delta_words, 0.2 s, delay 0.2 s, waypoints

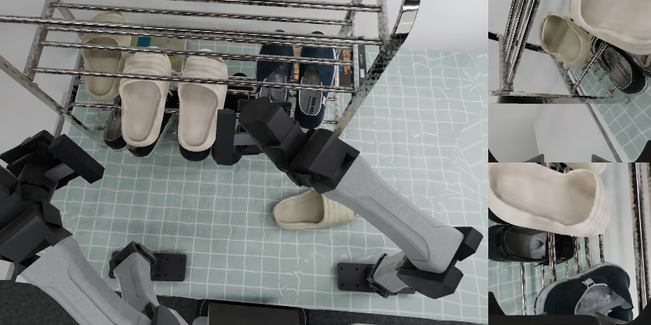R 55 619 292, -32 67 67, 11 -68 73, 54. L -405 602 209, -15 51 85, 44 80 -41, 54. Camera 915, 0 96 30, 100 0 0

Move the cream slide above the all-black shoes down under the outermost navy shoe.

R right 8 down 1 near 11 tipnear 2 ccw 1 close 1 L up 1 cw 1 open 1
